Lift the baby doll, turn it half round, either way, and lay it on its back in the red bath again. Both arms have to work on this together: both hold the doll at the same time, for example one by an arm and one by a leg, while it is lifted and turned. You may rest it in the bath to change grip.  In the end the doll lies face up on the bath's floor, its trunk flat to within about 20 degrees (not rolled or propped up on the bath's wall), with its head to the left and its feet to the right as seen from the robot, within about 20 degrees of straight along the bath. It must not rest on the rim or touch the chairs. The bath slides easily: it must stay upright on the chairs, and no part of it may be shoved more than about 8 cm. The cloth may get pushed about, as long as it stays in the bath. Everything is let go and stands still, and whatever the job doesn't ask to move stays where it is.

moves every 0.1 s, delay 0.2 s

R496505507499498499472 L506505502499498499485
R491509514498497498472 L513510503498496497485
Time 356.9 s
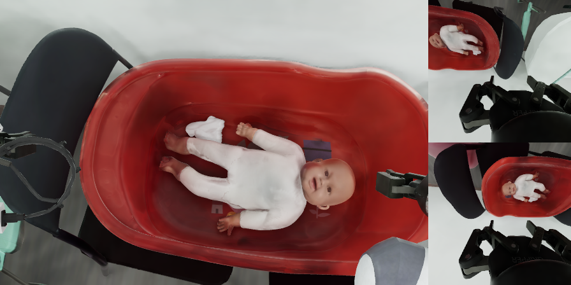C570 R578707316505588547400502507088e550663170 L416704331505587548400502506088e416663180

R482519529495493495472 L526521507496492494485
R474527542493490493488 L538529511495490492500
R466538556490486492500 L552539515494486489500
R461545566488484491500 L559547518492484488500
R459548572486482490500 L563552518491482487500
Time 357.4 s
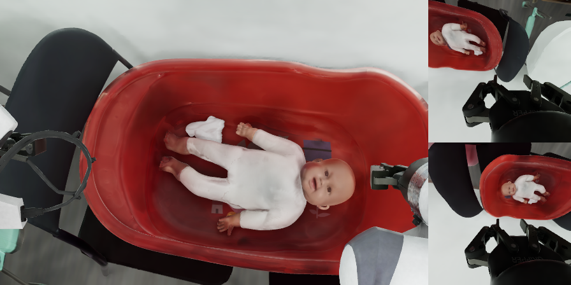C570 R573712322506589545400507501060e552658176 L421710332506589545400507499073e417660183

R460549576485481490500 L563555519491481487500
R461551576485480490500 L563556518490480487500
R461552576485480490500 L562557518490479487500
R461554574485479490500 L562559517490479487500
R461556573485479491500 L562561516490478487500
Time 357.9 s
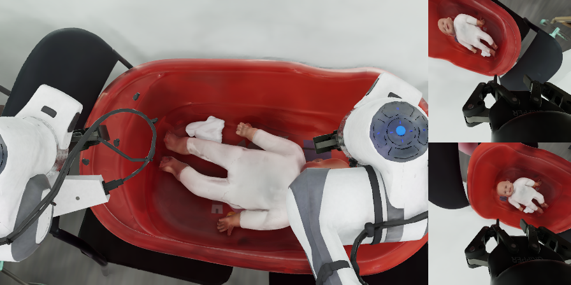C570 R557730343508594533404516478060e555640207 L443729337509592538405520475073e419649197

R460558571485478492500 L562563515489477487500
R461560569485477492500 L563564515489477487500
R462564565485477493500 L562567515489476488500
R462567560484476493500 L562570515489475488500
R464570554484476493500 L559575513489474488500
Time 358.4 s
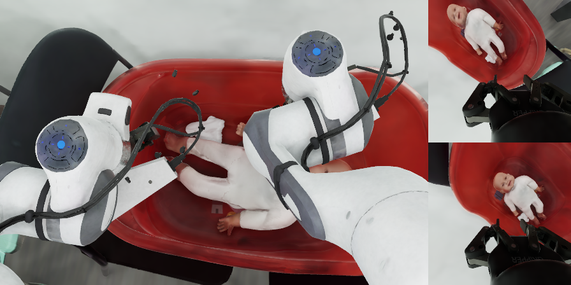C570 R541751365511598519415519451060e553637247 L463752341513594531420528448073e426638223

R465572549483476494500 L556578512489474488500
R468576540484475495500 L549582509489474489500
R470578533484475495500 L545585507489473489500
R477575523486477496500 L537582504491475490500e529538597
R481571514487479497500 L530579501492477492500
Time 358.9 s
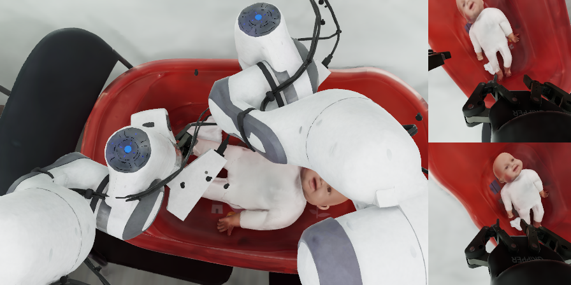C570 R527778379513599503435511425060e549652279 L482779342516596524444529422073e434638258

R488558506490483497500 L521568498494482495500
R492547501493485498500 L516554496496486497500
R496531499495489498500 L510535498498490497500
R498520499497491498500 L506522501500492498500
R499510501499493499500 L503511503501494498500
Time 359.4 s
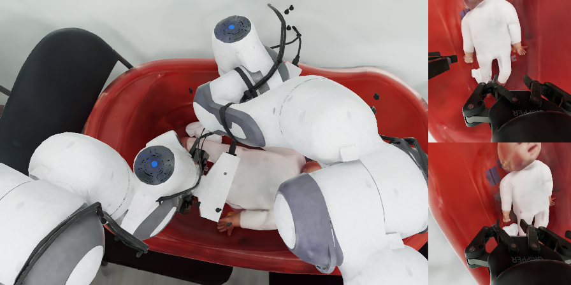C570 R520803380515599493453501412060e546668296 L491806340519596519468524408073e444651284

R499505503500495499500 L501505503501495499500
R499502504500496499500 L502501503501496499500
R500501505501497499500 L502499502501497500500
R500501505501497499500 L502498502501497500500
R500501505501497499500 L502499502
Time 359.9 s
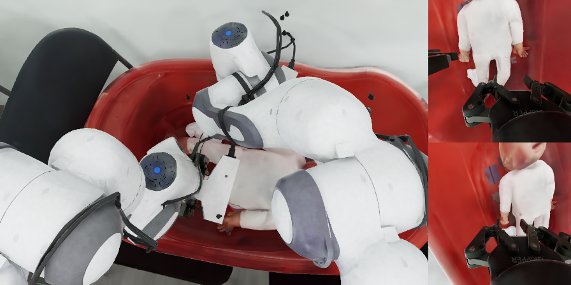C570 R520807379516598491458499409060e545671297 L492811340519596519473524407073e447655288

R500501505 L502499502
R499501504 L502499502
R499501503 L501499501
R499501502
R500501502
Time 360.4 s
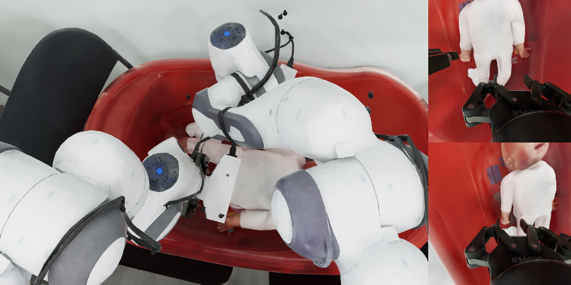C570 R520807380517598492460500409060e545671297 L492810340519596520475525406073e449655288

hold
hold
hold
hold
hold
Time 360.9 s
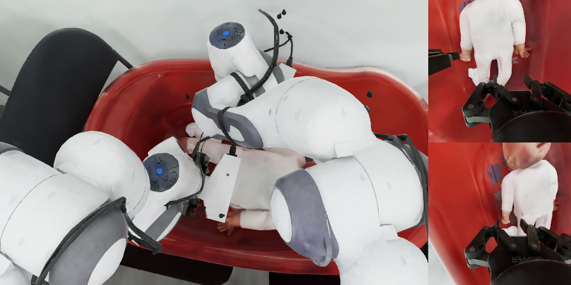C570 R520808380517598492460500408060e545672298 L492810341519596521475525406073e449655288

R503509499500501500493 L503509504
R505518500500501500493 L506518509
R507531499500501500493 L509532512
R510541499 L511544514
R511544499 L512550514
R510543499 L512552513
R508535500 L510544512
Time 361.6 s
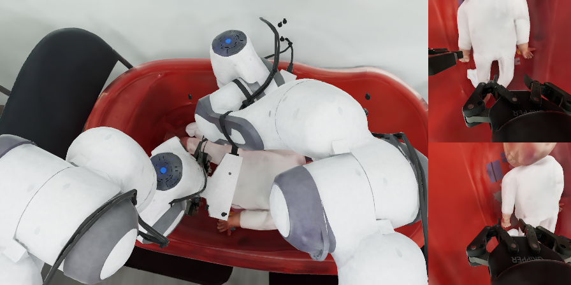C570 R521815379517598492461499408053e545675300 L494817343519596521476525406073e452660292

R507527501 L509536510
R505518502 L507525509
R504511503 L504519505
R504506502 L503512503
R503503501 L502508502
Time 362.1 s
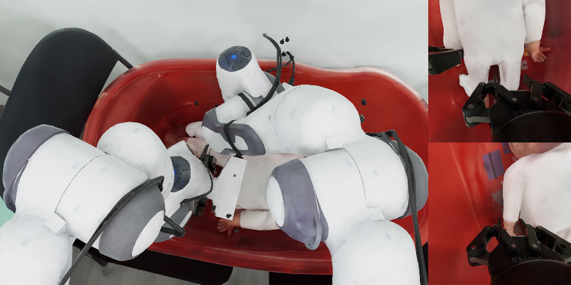C570 R523828379516598492461499408053e545683304 L497830346519596521476525406073e458672300

R503502500 L501504502
R503501500 L500502501
R503501500 L500502501
R503501500
R503501500
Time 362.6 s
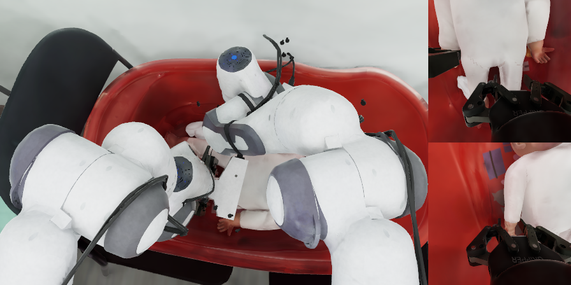C570 R523829379516598492461499408053e545684305 L497832347519596520476525406073e459675301

R503501500
hold
hold
hold
hold
hold
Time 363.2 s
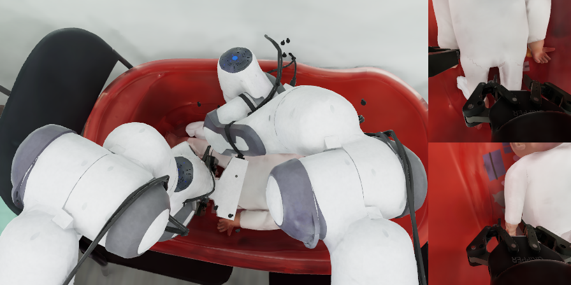C570 R524829379517598492459500409053e545684305 L497833347519596520476525406073e459675301

hold
hold
hold
R500499499500500500460 L500499500500500500460
R499499498500500500460 L500499500500500500460
R499499498500500500460 L500499500500500500460
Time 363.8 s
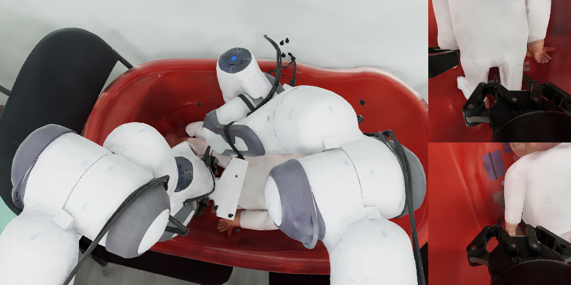C570 R524829379517598492459500409053e544684305 L497833347519596521475525406073e459675301

R500498498500500500463 L498500497499500500460
R500497499500500500471 L498500496499500500460
R500497499500500500473 L498500496499500500460
R500497499500500500474 L498500496499500500460
R500496499500500500474 L498499496
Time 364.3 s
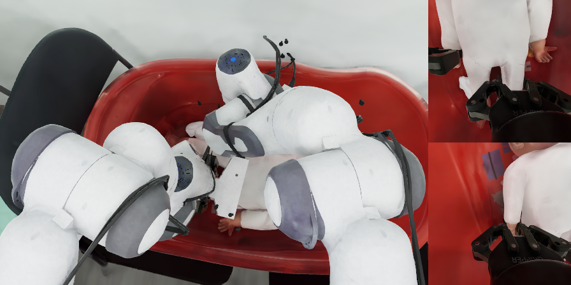C570 R524829379517598492459500409026e544684305 L498832348519596522475526407055e460675301

R501491499 L498497495499499502490
R501487500 L498495495500498504490
R503472500 L499486493502497507490
R505458500 L499476492503495510490
R508439498 L500462490503494512490
R511425496 L501449487503493513490
R515415491 L503440484503493512490
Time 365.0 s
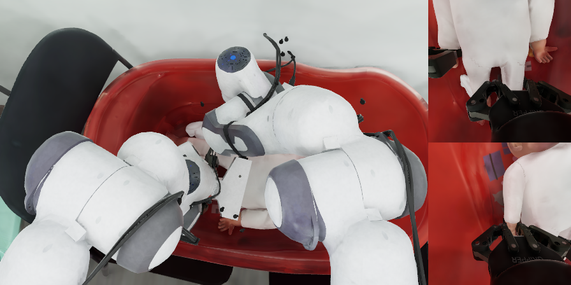C570 R524826380517598494459501409026e545681303 L498831348514596525476527407055e465673295

R514431489497500501490 L501451483501495508490
R515431486496499501490 L501452480500495507490
R518432482496500502490 L502455479500496507490
R522428481496500502490 L503452479500496509490
R531423478496501502490 L509448478501497509490
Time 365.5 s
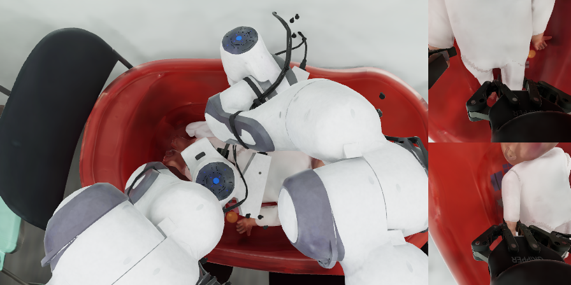C570 R528806380519598495457504410026e547668296 L501814347500595531478530407055e475663272

R527438479496500502490 L507462480500498506490
R530438477496501502490 L507463481499500506490
R529444477497502502490 L503468484499502505490
R530445477497504502490 L502466487499503506490
R527452480497503502490 L501470489499503505490
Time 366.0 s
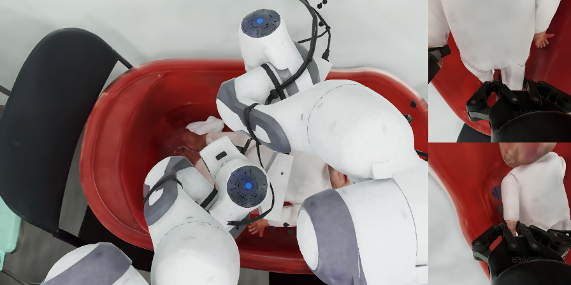C570 R536787376518598494453503412026e551656286 L507799344493594534477532408055e476656254

R523459482497502502490 L499476490498502504490
R517470486497500502490 L495484492498501503490
R511478490497498502490 L492491494498500503490e490492496
R508483492496497502490 L490494495498499503490e492493498
R507485493496497502490 L489495496498499503490
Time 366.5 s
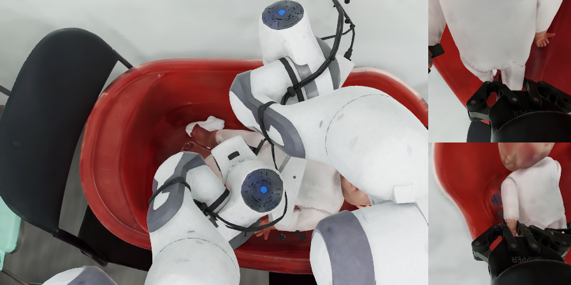C570 R542777372518598493447503415026e553650278 L511791342492593536472533410055e473653247

R507485494497497502490 L490496497498499502490
R507485494497497502490 L490496497498499502490
R508486495497497501490 L491496498
R508487495497497501490 L491496498
R508488495497497501490 L491496497
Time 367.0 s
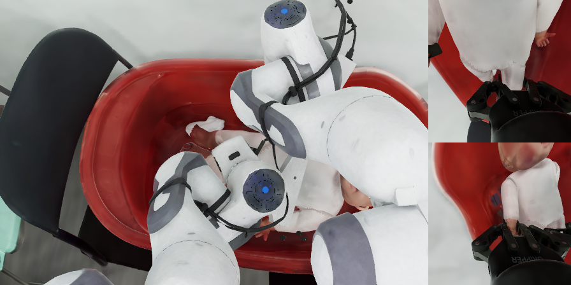C570 R542776371517598492447502415026e553649277 L510790341491593536472532409055e473653247

R508488495497497501490 L491496498
R508488495497497501490 L491496498
R508488496497497501490 L491496498
R514480492497500501490 L495488497499501502490
R521472488498502501490 L499481497499503503490
R533457480498507501490 L506466497500508503490
R544444474498512501490 L513455497500512503490
R551436467498518501490 L516447500499518503490
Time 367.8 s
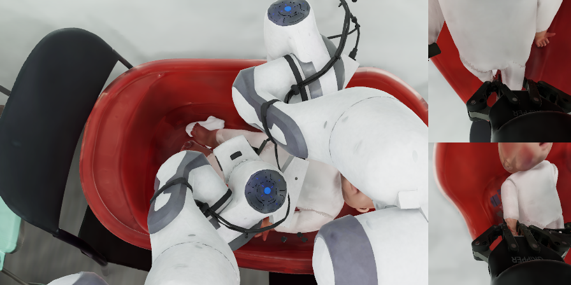C570 R544774370516598491445501416026e554648275 L511788341490593537469532410055e472652246

R553432463499523500490 L517444504498522502490
R548437461499527500490 L513448510497527502490
R541443461499530500490 L508452516497530501490
R532453461499532501490 L505459521497532501490
R526461463499532501490 L504464525498533501490
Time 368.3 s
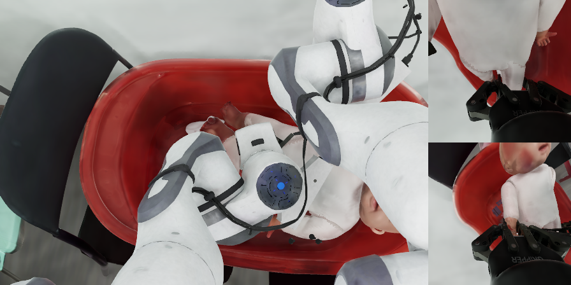C570 R560755362513598486425501434026e557641262 L520771343498591540447533422055e462646245

R521469464499532501490 L505470529499534501490
R518473464499532501490 L508473532500534500490
R515478464499533500490 L512478532500534500490
R512481464499533500490 L515481533500534499490
R509485464499533500490 L518484532501534499490
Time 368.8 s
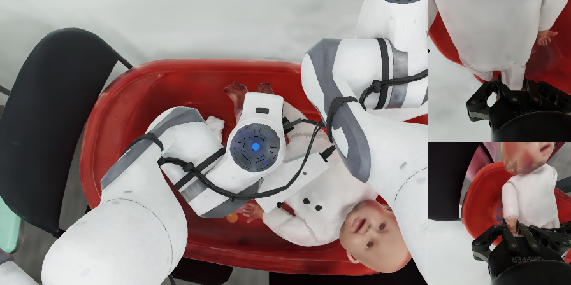C570 R567744351506598482404500471026e557637250 L523761351513593535419530450055e451641253

R506487464500534501490 L520487532502534499490
R502490465500534501490 L523489532502534500490
R500491465500535501490 L525493531502534501490
R496493466500535501490 L529495530502533501490
R494494467500535501490 L531497529502534501490
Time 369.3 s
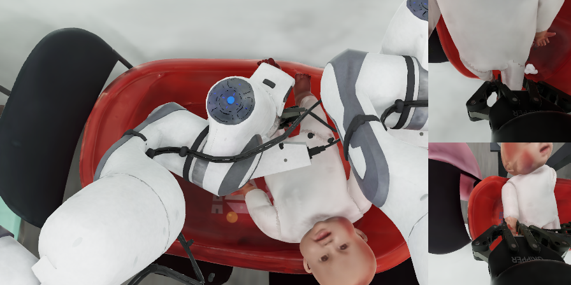C570 R569740340498598481401501513026e557636240 L529757358528593525406531490055e451643260

R490495468501535501490 L534499527502534500490
R487496470501535501490 L536499526502534500490
R484498472502535501490 L537501524502534499490
R481499475502535501490 L538502522502534499490
R477502477502535501490 L539505519502534498490
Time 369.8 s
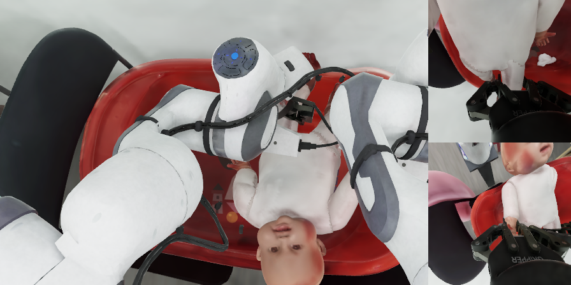C570 R567740329491598482416502554026e555635229 L537757362535593511410531530055e456647267

R474505479502535501490 L539507516502534498490
R471508482502535501490 L539510513502534498490
R469511485502535501490 L540513511502534498490
R466516489502535500490 L538518508502534497490
R463521493503535501490 L537522506501534497490e519538535
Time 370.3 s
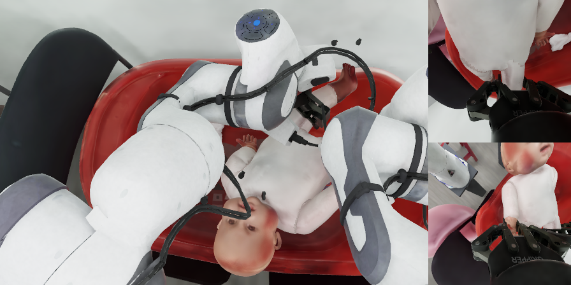C570 R560744321485598488446502584026e551636218 L547761363536593494431531566054e462654276

R458529498503535501490 L532530505501534497490e517541536
R454535503503535501490 L528536504501533498490
R450541510503534502490 L519544506501530499490
R447545515503532502490 L512549507501528499490
R446549520502528503490 L505553510501525499490
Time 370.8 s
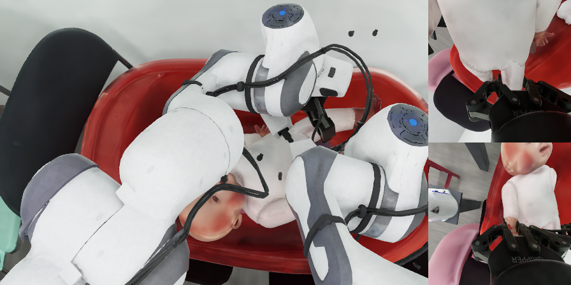C570 R548755318484599496487502599026e547637214 L555772360532592479468532589054e468665285

R445553524501526504490 L499555512501522499490
R446557527501523504490 L495557514501520500490
R447560528500521505490 L492559515502518500490
R452564527500517505490 L492563516502515500490
R455568526500515505490 L492566516501512500490
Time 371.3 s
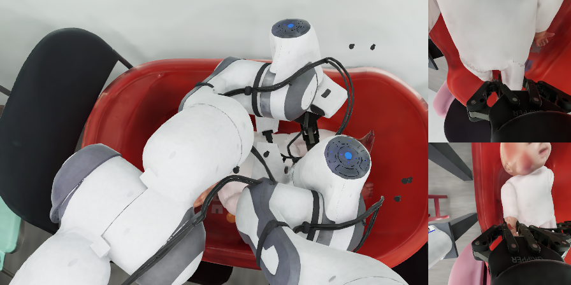C570 R532774321486599504520499598026e546636228 L554793359524592469498532595054e472679293

R465566523500511505490 L496565516502508499490
R474564520500507504490 L501562516502505499490
R482555517500504504490 L506553516503502499490
R487546515500503503490 L509543515503500499490
R489533514500502502490 L511529515503500498490e498533512
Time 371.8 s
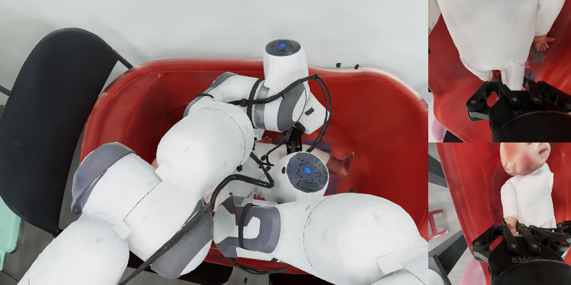C570 R522797324484599506533500594026e551641260 L548816359519592465510534594054e474693299

R490523512 L512518514503500498490e496524510
R490512511 L511507513503499498490
R491506510 L511500513503498498490
R491502509 L510497513503498498490
R491502508 L510497512503498499490
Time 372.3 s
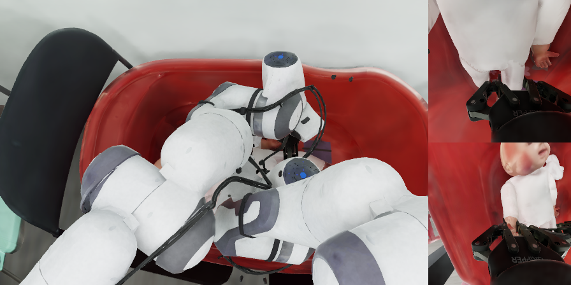C570 R522808326483598505535501594026e553648275 L548827359518592465512534593054e475702302

R491502508 L510497511503498499490
R491502507 L510497511503498499490
R491502506 L509498510502498499490
R491503504 L509500507501497499490
R491503501 L508500504501497499490
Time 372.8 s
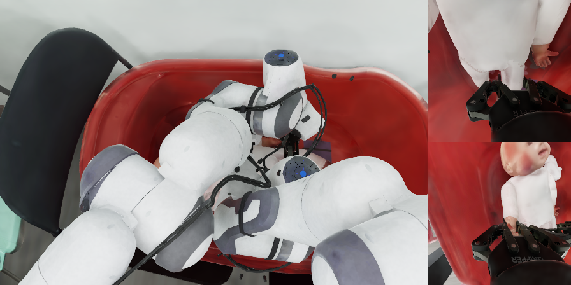C570 R522808327483598506536500593025e552648275 L549827361518592466513532594054e474702302

R491503499 L508501502
R491502498 L508500501
R491501498 L508499501
R497508494 L510500499
R503515491 L511502498
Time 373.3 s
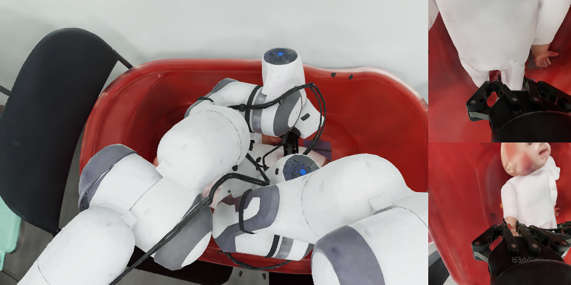C570 R522808328483598507536500593025e553649276 L549827362519592467513531594054e474703303

R509524488 L513504496
R515532484 L514504494
R516536483 L513504492
R515539483 L512505490
R511534485497499502490 L511506490499497501490
R507528487497499502490 L510506490
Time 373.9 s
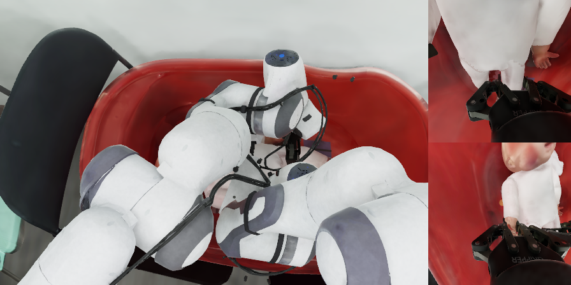C570 R525814328484598509536498593025e555653281 L550828363520593468513530595054e474704303

R504520487497499502537 L509505490498498501522
R501514487497499501537 L509505490498498501522
R499509486497498501537 L509504491498498501522
R499506486497498501528 L507504492498499501516
R500502488498498501515 L500504496
